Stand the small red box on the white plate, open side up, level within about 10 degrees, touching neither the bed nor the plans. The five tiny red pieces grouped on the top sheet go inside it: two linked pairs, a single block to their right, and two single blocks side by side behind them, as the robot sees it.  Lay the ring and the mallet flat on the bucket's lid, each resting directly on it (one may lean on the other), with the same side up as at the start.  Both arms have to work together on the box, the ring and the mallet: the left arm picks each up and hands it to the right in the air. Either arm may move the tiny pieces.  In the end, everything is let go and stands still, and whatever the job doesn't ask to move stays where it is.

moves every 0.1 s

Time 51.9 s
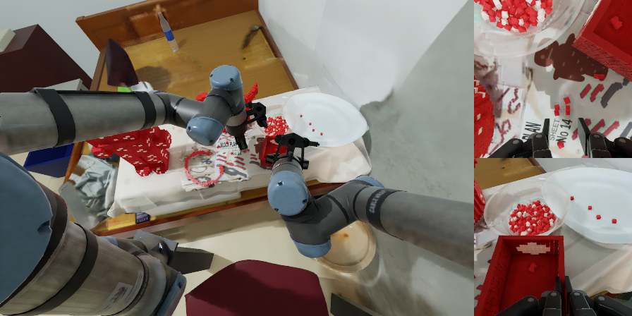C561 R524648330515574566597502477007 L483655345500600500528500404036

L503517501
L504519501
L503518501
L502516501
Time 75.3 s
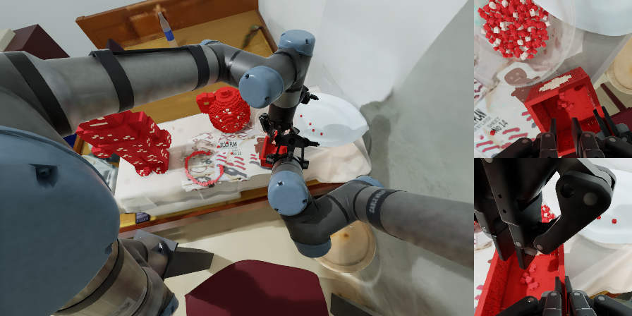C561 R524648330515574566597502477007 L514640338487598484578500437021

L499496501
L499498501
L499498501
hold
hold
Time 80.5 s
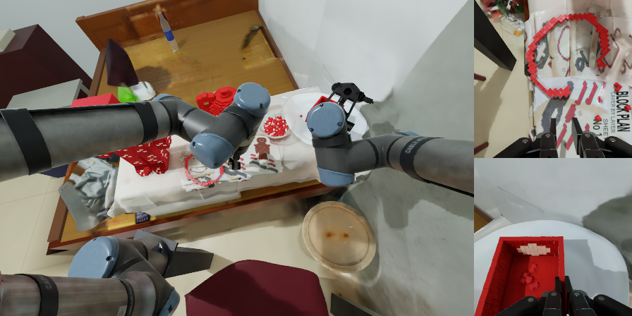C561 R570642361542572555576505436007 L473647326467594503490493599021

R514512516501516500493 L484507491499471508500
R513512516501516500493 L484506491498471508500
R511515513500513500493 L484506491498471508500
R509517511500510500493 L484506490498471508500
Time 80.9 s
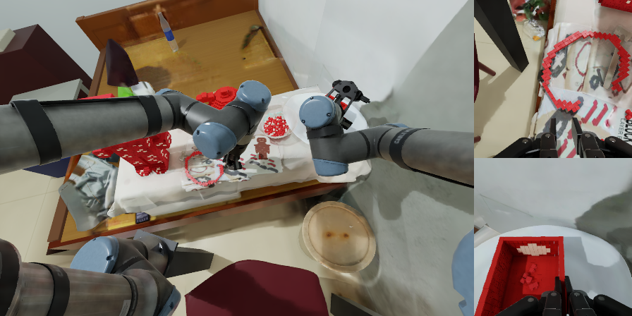C561 R573645365549572550568505426007 L470648324462592493467493594021

R506518507500507500493 L485507490497471508500
R504519504500504500493 L485507490497470508500
R502517502 L485507490496470507500
R501515501 L485507490496470507500
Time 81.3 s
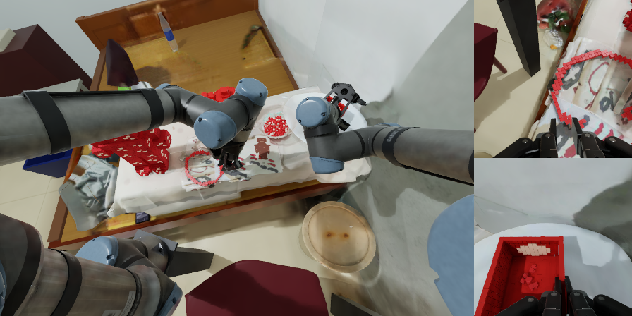C561 R574650366551572547564505424007 L466650322459589481445492583021

R501511501 L485507490495471507500
R501508501 L486506490495472506500
R501505501 L489505492496478505500
R501502501500500500517 L492504494497485503500
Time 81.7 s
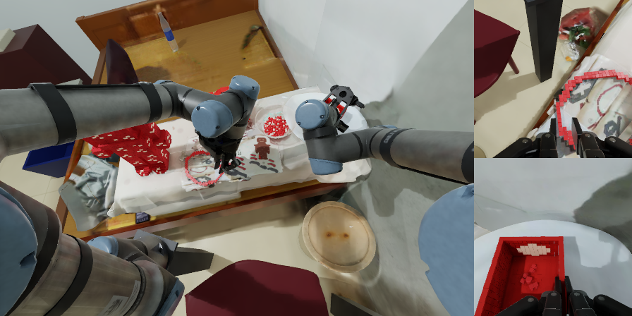C561 R574652366551572547564505423007 L463651320460587469428492569021

R500500500500500500517 L496503496498491502500
R500499500500500500517 L498502498499495501500
R500499500500500500517 L499502499
R499496499500500500511 L500502499
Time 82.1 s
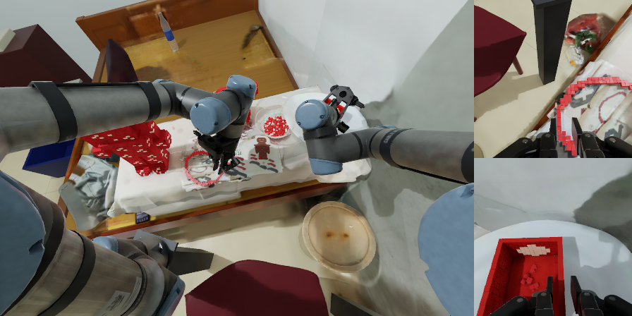C561 R574652366551572547564505423024 L462651319461586466424492565021

R499493499
R498491498
R499491499
R498491498
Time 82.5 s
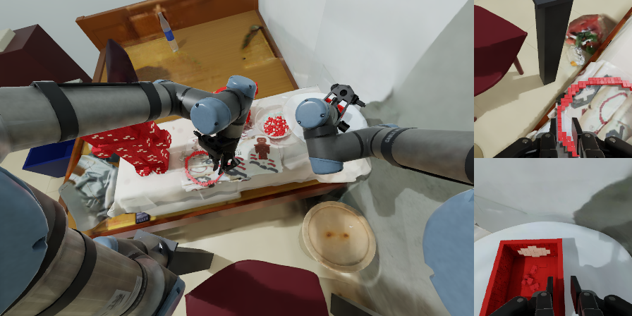C561 R574650366551572547564505423024 L462651319461586465424492564021

R498491498
R498492498
R498492498
R498493498
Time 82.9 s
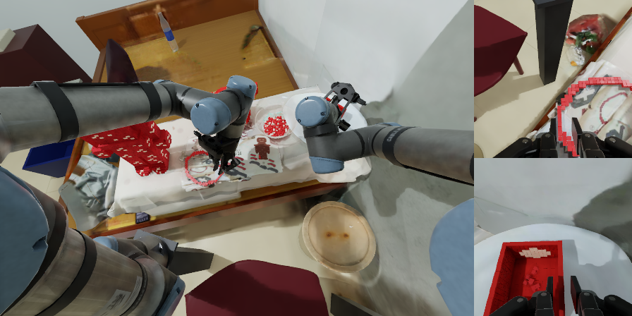C561 R573648366551572547564505423024 L462651319461586466424492565021

R499493498
R499494498
R499494499
R499495499
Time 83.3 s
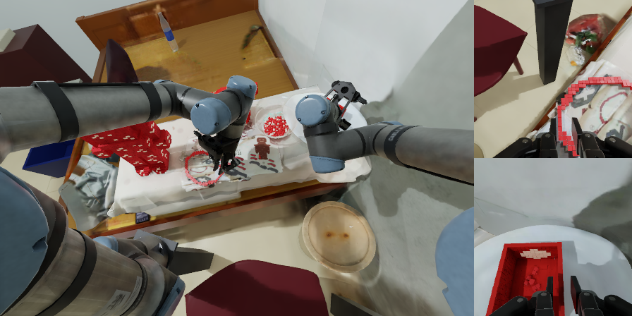C561 R573647366551572547564505423024 L462651319461586466424492565021

R499495499
R499495499
R498495499
R498494499
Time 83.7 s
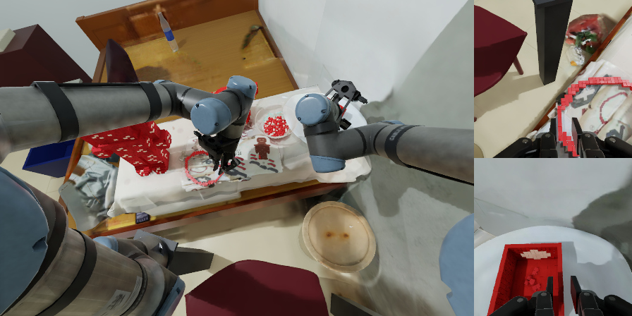C561 R573646365551572547564505423024 L462651319461586466424492565021

R498495499
R499494499
R499494499
R499494499
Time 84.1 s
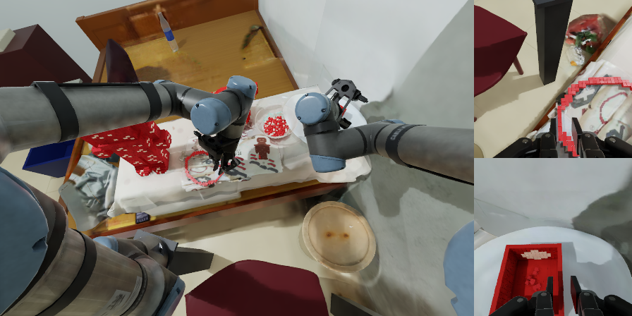C561 R573645365551572547564505423024 L462651319461586466424492565021

R499495499
R499496499
R499497500
hold
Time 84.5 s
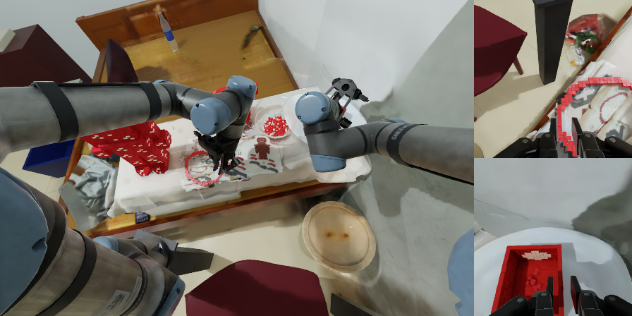C561 R573644365551572547564505423024 L462651319461586466424492565021

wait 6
L498505498497500500500
L497511497494500499500
L496516495492500499500
L495520494490500499500
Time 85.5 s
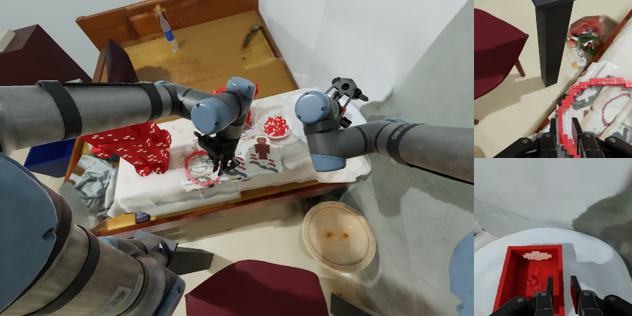C561 R572644365551572547564505423024 L461653318462585463424494565021

L495520494490500499500
L495519494492500499500
L495518495495500499500
L496515496
